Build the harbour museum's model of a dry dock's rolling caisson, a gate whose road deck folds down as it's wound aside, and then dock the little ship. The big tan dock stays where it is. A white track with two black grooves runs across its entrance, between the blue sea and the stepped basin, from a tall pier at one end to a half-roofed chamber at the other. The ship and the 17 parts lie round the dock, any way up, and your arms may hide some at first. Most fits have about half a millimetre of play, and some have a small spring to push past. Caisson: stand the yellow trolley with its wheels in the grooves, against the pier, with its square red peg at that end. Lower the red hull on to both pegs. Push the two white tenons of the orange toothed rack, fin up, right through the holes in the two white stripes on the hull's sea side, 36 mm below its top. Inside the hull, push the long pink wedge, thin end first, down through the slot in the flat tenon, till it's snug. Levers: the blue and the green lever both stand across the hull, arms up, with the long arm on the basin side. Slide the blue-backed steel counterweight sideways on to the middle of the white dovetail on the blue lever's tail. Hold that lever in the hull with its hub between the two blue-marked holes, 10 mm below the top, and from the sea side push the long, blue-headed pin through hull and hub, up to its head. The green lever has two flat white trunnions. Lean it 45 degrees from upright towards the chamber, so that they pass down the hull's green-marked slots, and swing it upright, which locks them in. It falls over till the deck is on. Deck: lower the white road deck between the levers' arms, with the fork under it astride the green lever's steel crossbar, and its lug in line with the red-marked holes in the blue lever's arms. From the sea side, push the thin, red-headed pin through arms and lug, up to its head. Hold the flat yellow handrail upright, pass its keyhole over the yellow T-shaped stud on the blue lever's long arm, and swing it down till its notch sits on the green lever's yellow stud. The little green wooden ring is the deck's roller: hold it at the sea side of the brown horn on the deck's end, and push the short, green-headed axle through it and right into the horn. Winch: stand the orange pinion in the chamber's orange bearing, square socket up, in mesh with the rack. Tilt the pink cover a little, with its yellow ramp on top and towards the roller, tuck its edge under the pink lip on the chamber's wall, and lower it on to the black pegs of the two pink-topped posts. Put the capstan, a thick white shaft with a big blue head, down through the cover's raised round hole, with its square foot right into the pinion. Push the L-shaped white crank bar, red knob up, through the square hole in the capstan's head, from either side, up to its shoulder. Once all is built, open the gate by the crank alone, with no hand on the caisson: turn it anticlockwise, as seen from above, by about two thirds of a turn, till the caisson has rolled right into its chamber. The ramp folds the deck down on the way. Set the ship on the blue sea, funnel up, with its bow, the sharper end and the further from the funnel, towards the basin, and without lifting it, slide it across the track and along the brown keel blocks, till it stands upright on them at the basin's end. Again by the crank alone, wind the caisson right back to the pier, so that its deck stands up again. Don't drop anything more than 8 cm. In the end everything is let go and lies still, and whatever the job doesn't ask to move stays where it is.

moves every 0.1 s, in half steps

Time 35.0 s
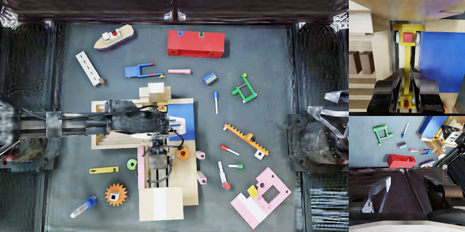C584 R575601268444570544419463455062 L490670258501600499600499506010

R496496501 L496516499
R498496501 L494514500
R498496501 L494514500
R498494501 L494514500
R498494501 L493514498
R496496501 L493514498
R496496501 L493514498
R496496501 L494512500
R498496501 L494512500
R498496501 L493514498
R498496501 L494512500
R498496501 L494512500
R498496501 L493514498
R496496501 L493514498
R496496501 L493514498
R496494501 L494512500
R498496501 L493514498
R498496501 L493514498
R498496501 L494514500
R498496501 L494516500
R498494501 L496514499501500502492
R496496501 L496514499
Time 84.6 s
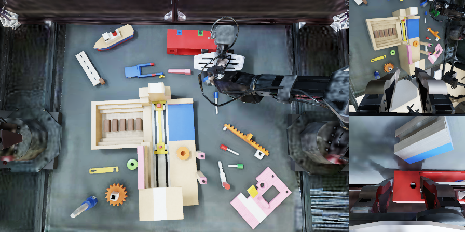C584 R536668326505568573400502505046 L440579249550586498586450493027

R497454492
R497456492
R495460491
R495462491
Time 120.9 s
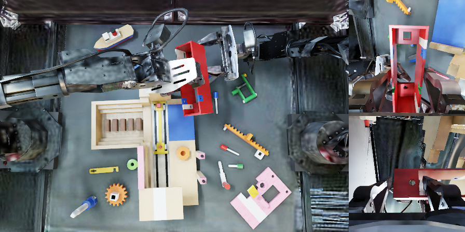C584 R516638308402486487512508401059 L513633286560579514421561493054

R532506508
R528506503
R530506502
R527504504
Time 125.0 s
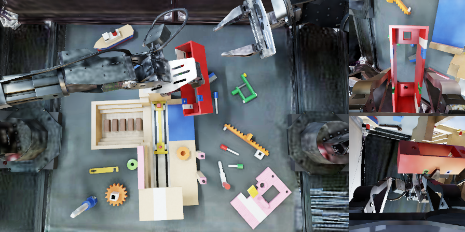C584 R530622311406519473530515406059 L513633286560579514421561493054

R504412482528490501500
R506414475528490503500
R505416471527490504500
R501442483518492502500
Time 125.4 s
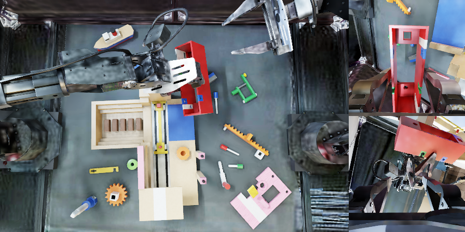C584 R532607305407523470536531412059 L513633286560579514421561493054

R502444480517492501500 L499500496503504501490
R504438473520492502500 L500500494505510503490
R505422465526490502500 L499500492506512504490
R501444477518492502500 L499500492503510503490
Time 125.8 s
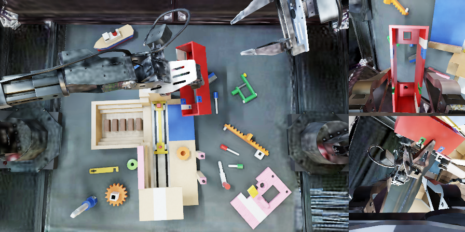C584 R535598300409526468540542419059 L513634285559580514420560498054

R502446474518492502500 L501496489505512503490
R508442468522492501500 L501494485509518503490
R512428460526492502500 L501494483513522506490
R503448472517494501500 L502494487509516503490
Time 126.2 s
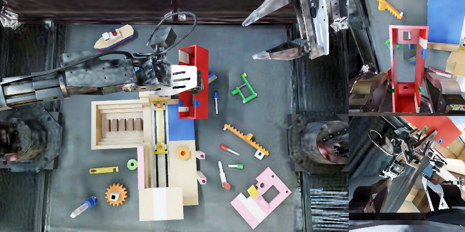C584 R537589294410530468544552427059 L513634283558581512418557508054

R505450471517496501500 L502492487509516503490
R509446465521496499500 L500492487512520504490
R517434456525494500500 L499490484513526506490
R508452472517494501500 L502490487509518503490
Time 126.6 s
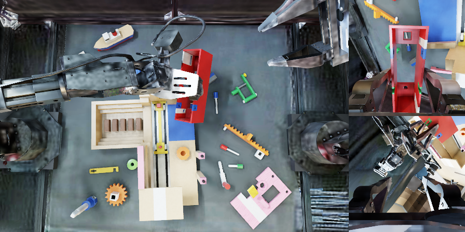C584 R541581287412535469547560435059 L512634281556582511418553522054

R509456472517496501500 L502490487509516501490
R516452465519498500500 L501490485509522503490
R520442453525496500500 L501488483512526504490
R524442452525496500500 L500486481515528506490
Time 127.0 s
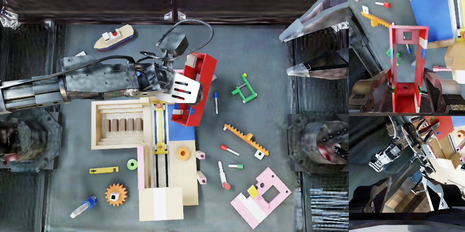C584 R545573279413540472549568446059 L512634279555583509420549536054

R526444451525498500500 L499486479515528506490
R520454459522498501500 L500488481512524504490
R521456461522500501500 L498488482514528504490
R525456460521500499500 L498486482516534505490
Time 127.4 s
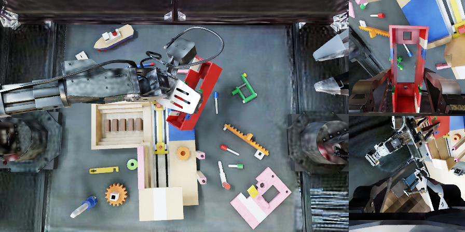C584 R551566270413544478550576458059 L511634276553585508426541553054

R515468476515500499500 L499486484512524504490
R512472479511500501500 L500484481511524503490
R513474481511502501500 L500484481514530504490
R509476489507502502500 L499484485511524503490
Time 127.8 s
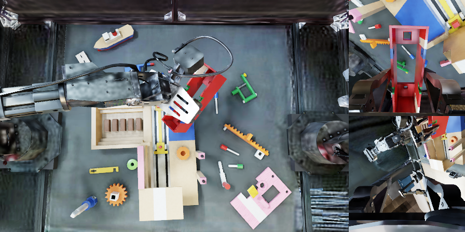C584 R556562263413547482550580466059 L511634273550586506434534567054

R506480494507502502500 L499482484511526503490
R505480496505504503500 L496482482514530504490
R501484502 L499482485511522503490
R495488510 L498482482511526503490
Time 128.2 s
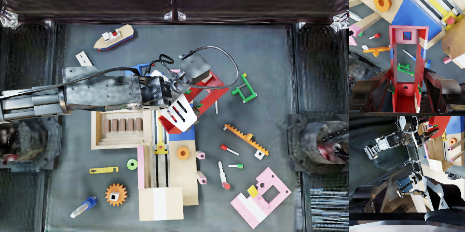C584 R558560260413547485549582470059 L510633271548588505444526579054

R492490515 L496482482514532504490
R491492518 L497482486509524501490
R491492516 L499482484509522501490
R491492516 L499482484511526501490
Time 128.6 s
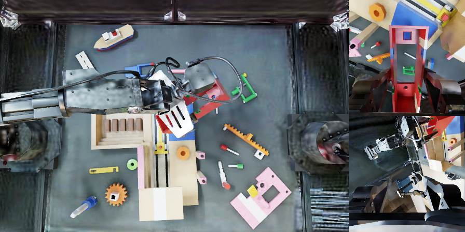C584 R558560260413547485549582470059 L509633268545589503457518588054

R491492516 L499480484511524501490
R491492516 L499478484509526501490
R489492518 L497478484511528501490
R489492518 L497480484509526501490
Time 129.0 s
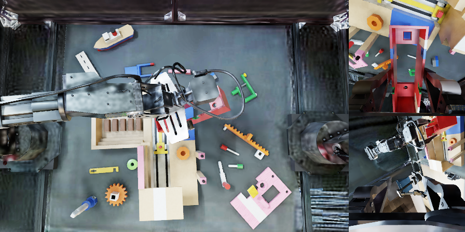C584 R558560259413547485549582470059 L509633266544590502470512595054

R489492516 L500480487506514498490
R489492518 L502482493501506497490
R491492516 L501482497
R491492516 L502482499
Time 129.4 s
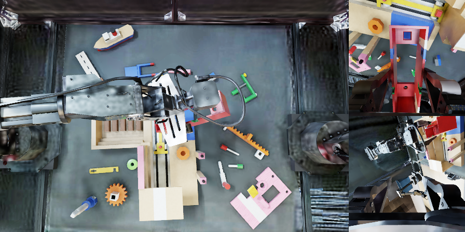C584 R558560260413547485549582470059 L508633265543590502476509597054

R489490518 L502482499
R489492518 L502482499
R489492516 L502482499
R489492518 L502482499
R489492518 L502482499
R491492516 L502482499
R489492516 L502482499
R489492518 L502486499
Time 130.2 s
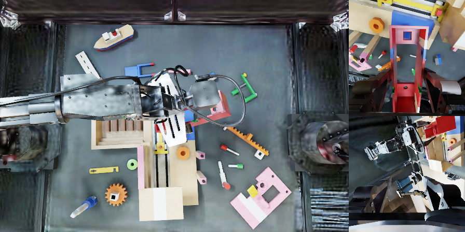C584 R558560260413547485549582470059 L508631265543590502476510597054

R489492518 L503490501
R489492518 L501496502
R489492516
R489492518
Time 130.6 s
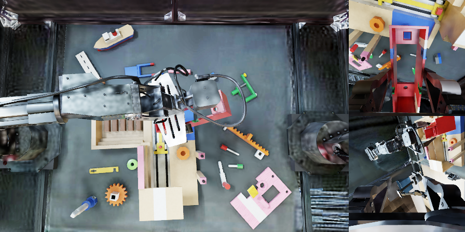C584 R558560260413547485549582470059 L508631265544590501477510597054

R492494513
R492494513
R492494513
R492494513
R492494513
R491494511
R493496511
R493496511
R493496511
R492496513
R493496511
R493496511
R493496511
R493496511 L497498492507514502490
R493496511 L496496487512528504490
R493496511 L493494479515538506490
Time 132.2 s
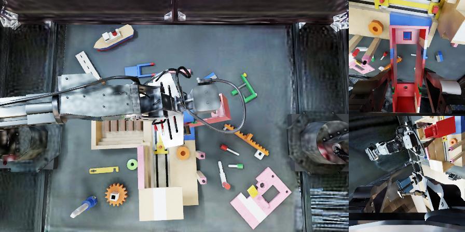C584 R558559260413547485549582469059 L508630264543590501487505599054

R493496511 L492494475515540508490
R493496511 L492494475515540508490
R496496508 L492492475513540506490
R497498503 L492492475513540506490
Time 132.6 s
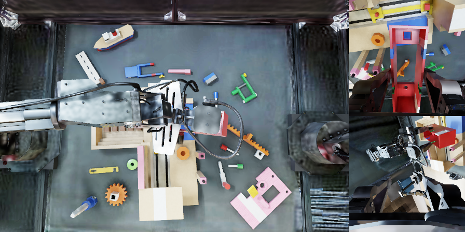C584 R557559261413546485549581468059 L506629261539592500513495599054

L492492475513538506490
L491492473513538506490
L491492473513540506490
L490492476513540506490
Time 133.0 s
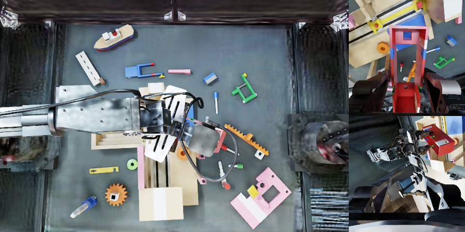C584 R557559262413546485549581468059 L505628257535594498537488592054

L490492478513540506490
L489492479511540507490
L489494479511540507490
L489494479511540507490
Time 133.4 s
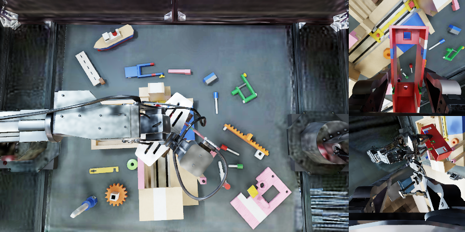C584 R557559262413546485548581468059 L503627254531595498560482578054

L488494477511540507490
L489496479511540507490
L485498482509540508490
L484504491510540509490
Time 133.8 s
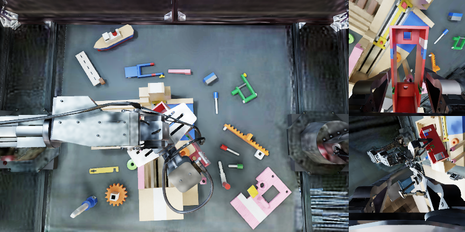C584 R557559262413546485548581468059 L501627251527596497576480561054

L482510496511538513490
L477518501510538516490
L475528508508538518490
L473536513507534521490
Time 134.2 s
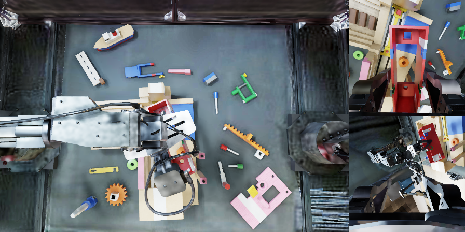C584 R557559262413546485548581468059 L498627252521598498590481538054

L473542520508530523490
L479536518504518520490
L479536520504514518490
L479536518504514518490
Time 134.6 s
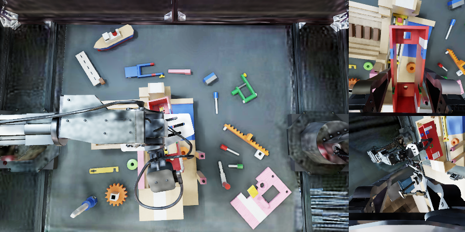C584 R557559262413546485548581468059 L495631254512599500597488521054

L482532516501512516490
L482532515501510515490
L482532515501510515490
L481532513501510515490
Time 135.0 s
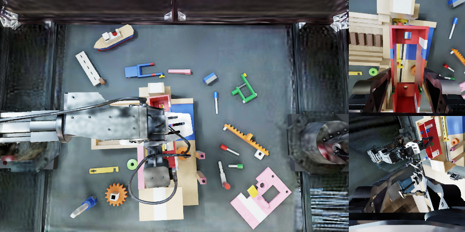C584 R557559262413546485548581468059 L493632256508600501599492512054

L479534513501508516490
L479534511501508516490
L480532511501506515490
L482530508498504513490
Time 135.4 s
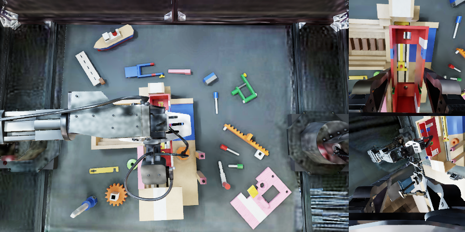C584 R557559262413546485548581468059 L492634257505600501600495506054

L484528508498502513490
L485526505499500511490
L489524504499498509490
L489524504499498509490
L488522502499498509490
L488522502499498509490
L488522502499498509490
L488522502499498509490
L488524502499498509490
L488522502499498509490
L489522504499498509490
L488524502499498509490
L488522502499498509490
L490536508498498507490
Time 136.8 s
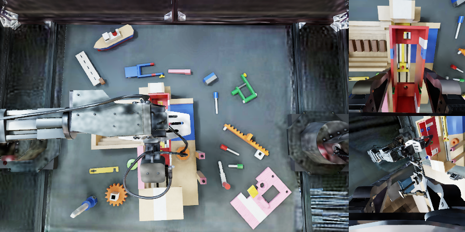C584 R557559262413546485548581468059 L491634258504600501600496505054

L489546512499498504490
L489556512500496506490
L487556513500496506490
L486558509499496509490
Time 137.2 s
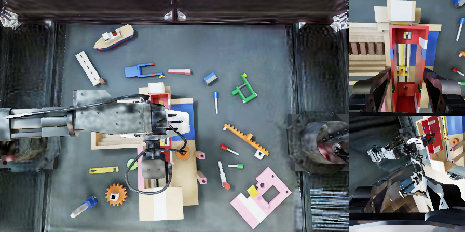C584 R557559262413546485548581468059 L492639259505600502600495506054

L485560507499498509490
L485558507499498509490
L487554504499498509490
L484550503499498509490
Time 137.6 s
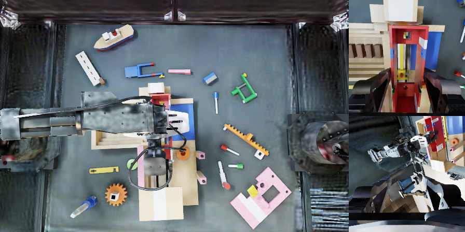C584 R557559262413546485548581468059 L492644259505600502600495506054

L484544503499498509490
L485542505499498509490
L485540505499498509490
L485536505499498509490
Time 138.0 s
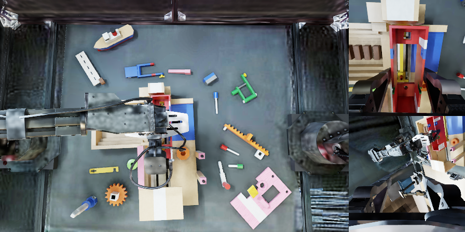C584 R557559262413546485548581468059 L492648259505600502600495506054

L484534503499498509490
L484534503499498509490
L484532503499498509490
L484530503499498509490
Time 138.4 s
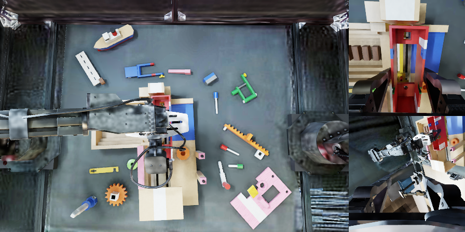C584 R557559262413546485548581468059 L492649260505600502600495506054

L482528504499498509490
L482526504499498509490
L484524503499498509490
L484524503499498509490
L485522505499498509490
L485522505499498509490
L485522505499498509490
L486522503499498509490
L486522503499498509490
L486524503499498509490
L486524503499498509490
L486522503498498507490
L486522503498498507490
L486522503498498507490
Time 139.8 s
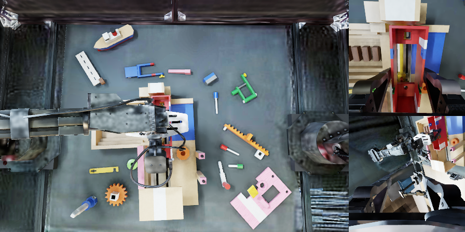C584 R557559262413546485548581468059 L492650260505600502600495505054

L484522503499496509490
L484522503499496509490
L482526504499496509490
L479530505499496511490
L479530505499496511490
L480528504499496511490
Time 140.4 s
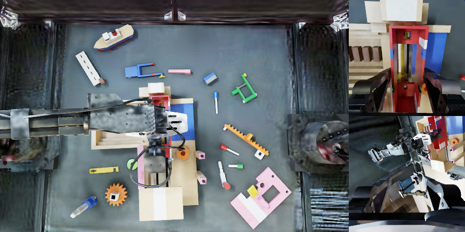C584 R557559262413546485548581468059 L491650260504600502600495505054

L482526504499496509490
L484526503499496509490
L484524503499496509490
L482524504499496509490
L482522504499496509490
L484524503499496509490
L482524504499496509490
L482522504499496509490
L484524503499496509490
L484524503499496509490
L484524503499496509490
L484524503499496509490
L484522503499496509490
L484522503499496509490
L484522503499496509490
L485522505499496509490
L484524503499496509490
L484522503499496509490
L484522503499496509490
L485522505499496509490
L484522503499496509490
L484522503499496509490
L487522504499496509490
L484522503499498509490
L486522503499496509490
L486522503499496509490
L486522503499496509490
L490516501500498506490
L492510501499498504490
L492510503
L492510503
L492510503
L492512503
L492510501
L492510503
L492512501
L492510503
L492510503
L492510503
L492510503
L492510501
L492510501
L492510503
L492510503
L492510503
L492510501
L492510501
L494510500
L494510500
L494510502
L494510500
L494510502
L494510500
L494510502
L494510500
L494510502
L494510502
L494510500
L494510500
L494510500
L494510500
L494510502
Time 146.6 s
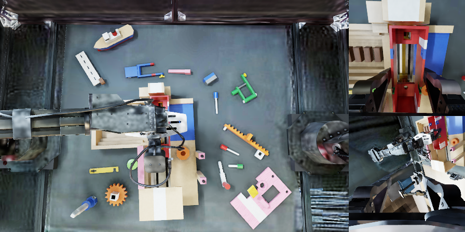C584 R557559262413546485548581468059 L490651260503600502600497506054

L494510500
L494508502
L496506501
L496506501
L494506502
L496506501
L496506501
L496506501
L496506501
L496506501
L496506499
L496506501
L496506499
L496506501
L498506501
L496506501
L496506499
L498504501
L496506499
L496506501
L496506501
L496504501
L496506499
L498504501
L498504501
L496506501
L498504501
L496504501
L496506501
L498506501
L496504501
L496506501
L496506501
L498504501
L496504501
L496506501
L498504501
L496506501
L496506501
L496506501
L496506501
L496504501
L496504501
L497504499
L497504499
L496504501
L496506501
L495506504
L493506504
L491506505
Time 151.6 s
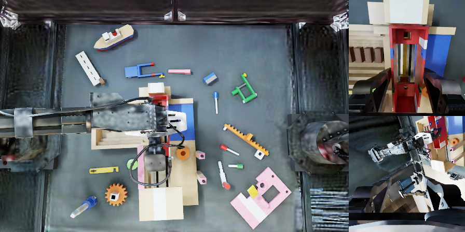C584 R557559262413546485548581468059 L490652260502600501600498507054

L493506504499500503490
L493506504
L491504505
L492504507
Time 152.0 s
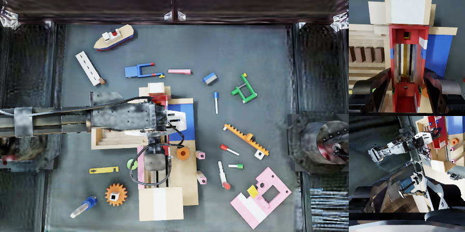C584 R557559262413546485548581468059 L490652260502600501600498507054

L492504507498500501490
L492504509
L492504509
L492500509
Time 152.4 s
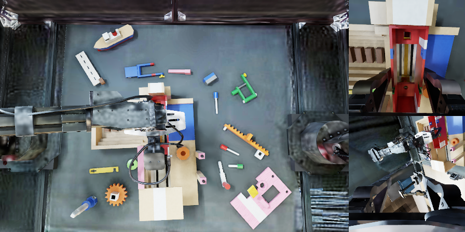C584 R557559262413546485548581468059 L489653260502600500600499507054

L493500511
L495500510
L495498510
L495498510
L495498510
L495498510
L495498510
L494498508
L494498508
L496498508
L496498508
L495498510
L495498510
L496498508
L496496508
L495498510
L496496508
L494498508
L497496509
L496498508
L497500505
L499502503
L498502501
L498506501
L498506501
L498508501
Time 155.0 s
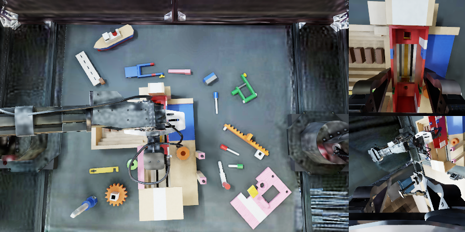C584 R557559262413546485548581468059 L489654261502600500600498507054

L498508501
L498508501
L498510501
L498512501
L496514501
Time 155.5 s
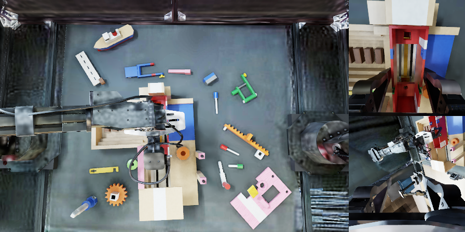C584 R557559262413546485548581468059 L489654260502600500600498507054

L496514501
L496516501
L496514501
L496510501
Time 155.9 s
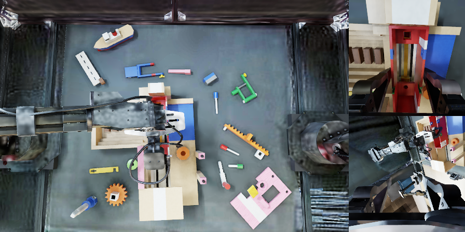C584 R557559262413546485548581468059 L489655260502600499600498507054

L496508501
L496508501
L496508501
L496508501
L496508501
L498508501
L499506503
hold
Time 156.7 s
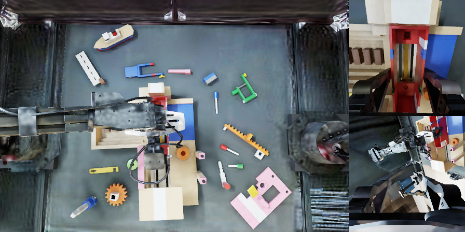C584 R557559262413546485548581468059 L489656260502600500600498507054

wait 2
L498504501
L498504501
L498508501
L499508503
L499506503
L499506503
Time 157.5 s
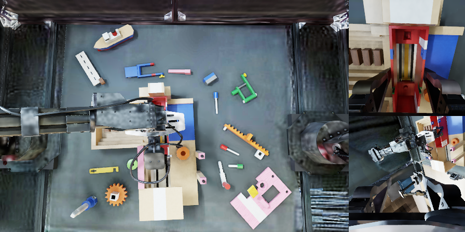C584 R557559262413546485548581468059 L489657260502600500600498507054

L498506501
L499508503
L498508501
L498508501
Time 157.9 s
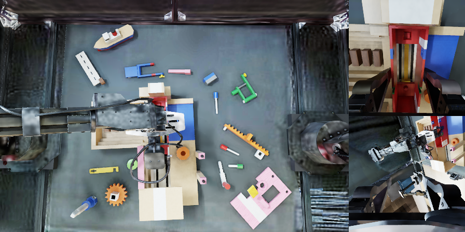C584 R557559262413546485548581468059 L489658260502600500600498507054

L498506501
L498504501
L498504501
L498504501
L498504501
L497504499
L498504501
L498504501
L498504501
L498504501
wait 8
L500504500
L499506503
L498508501
L500508500
L501508502
L499510503
L501510502
L499510503
L499510503
L501508502
L501510502
L501510502
L499510503
L498510501
L499510503
L501510502
L501508502
L498510501
L498510501
L498510501
L499510503
L499508503
L501510502
L500504500
L498500501
hold
hold
hold
hold
hold
L500500500500500500514
L500500500500500500508
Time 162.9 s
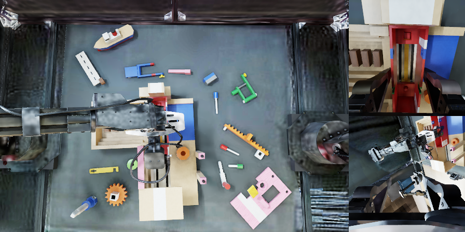C584 R557559262413546485548581468059 L489658261502600500600498507057

L499500503500500500507
hold
L502498493
L504496494
L504496492
L502496493
L502496493
L504496492
L504496492
L502496493
L504496492
L502496493
L502496493
L504494492
L504494492
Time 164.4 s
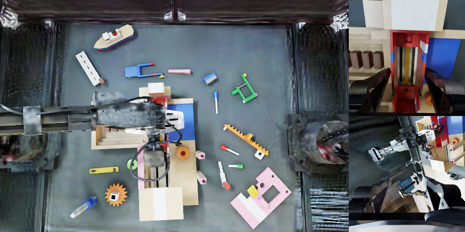C584 R557559262413546485548581468059 L489659262501600501600499507061

R496514506494502494477 L504482494
R490532514488504489477 L504468492
R483556518482506483487 L504458494
R478574522476510479500 L509448495
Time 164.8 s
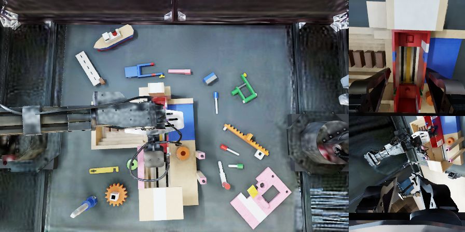C584 R555564264415551484553575461037 L488657262500600500600500507062

R483562518481508481500 L508450493
R484566514482508479500 L507446496499500492500
R483574512482508477500 L505442496501500491500
R482572510484508478500 L504442499501500491500
